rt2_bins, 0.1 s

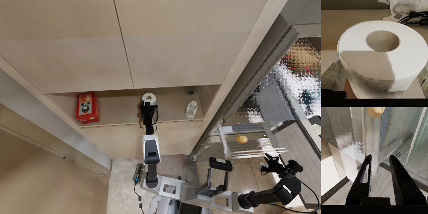R 284 -428 180, 76 20 -62, 59 19 79, 26. L 466 444 363, 97 19 -15, 20 -98 0, 87. Camera -123 249 1311, 50 10 -86, 19 -98 0

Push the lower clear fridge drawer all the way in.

0 128 126 117 128 127 129 192 128 128 128 128 128 128 140
